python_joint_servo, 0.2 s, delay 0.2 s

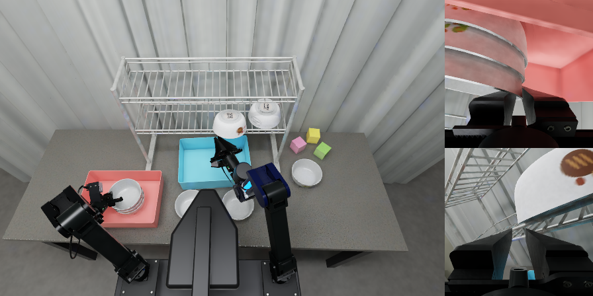R joints 23 127 51 93 -8 -152, 474 -19 296, 82 50 27, 56 -67 -48, 19. L joints 49 112 33 32 38 22, 311 453 107, 80 1 -60, -13 98 -16, 7. Camera -119 -47 1142, 55 1 -84, 1 -100 -1
right.servo_j([0.399, 2.212, 0.884, 1.618, -0.145, -2.649])
right.gripper.move(0.019)
left.servo_j([0.863, 1.957, 0.570, 0.551, 0.662, 0.388])
left.gripper.move(0.007)

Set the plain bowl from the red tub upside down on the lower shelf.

right.servo_j([0.382, 1.969, 0.627, 1.529, -0.094, -2.440])
left.servo_j([0.865, 1.910, 0.571, 0.495, 0.657, 0.385])
left.gripper.move(0.000)
